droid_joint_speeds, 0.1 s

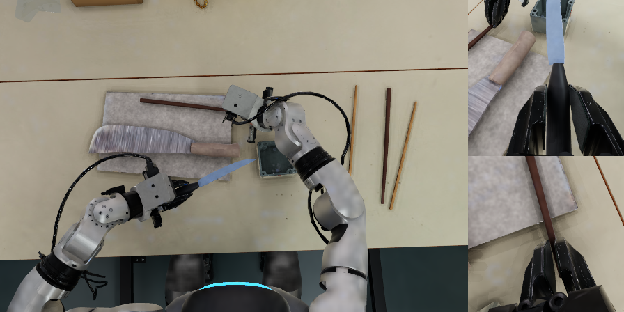R joints -71 -24 54 41 7 25 49, 393 -22 25, 32 44 -84, 95 -13 29, 6. L joints -3 73 -4 -36 -47 31 -39, 218 97 93, 29 -76 -58, -93 -36 1, 20. Camera 148 4 850, 18 0 -98, -1 -100 0

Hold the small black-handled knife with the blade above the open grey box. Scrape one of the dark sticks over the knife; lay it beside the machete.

[0.00, -0.03, 0.01, -0.11, -0.02, 0.08, -0.02, 0.97, 0.00, 0.00, 0.00, 0.00, 0.00, 0.00, 0.00, 1.00]
